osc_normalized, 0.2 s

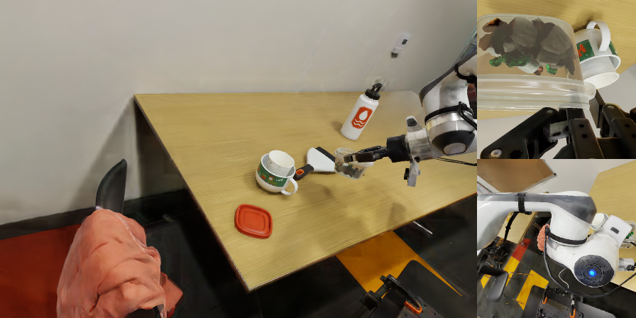R 495 -287 200, 68 25 -69, -15 97 21, 15. Camera 278 624 683, 45 -68 -58, -67 -68 28

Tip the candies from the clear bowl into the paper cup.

[0.076, 0.149, 0.091, 0.077, 0.113, 0.023, 0.99]
